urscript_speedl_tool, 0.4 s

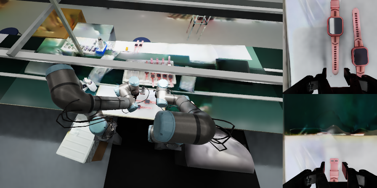R 172 1023 464, 0 100 0, -12 0 -99, 45. L -36 1024 488, 0 100 1, -13 1 -99, 46. Camera 1058, 2 88 47, 100 -2 0

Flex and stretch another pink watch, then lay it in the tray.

speedl(in_tool([0.001, 0.000, 0.007, 0.00, 0.00, 0.00]), a=5) # right
rq_move(122) # right
speedl(in_tool([0.000, 0.000, 0.007, 0.00, 0.00, 0.00]), a=5) # left
rq_move(121) # left
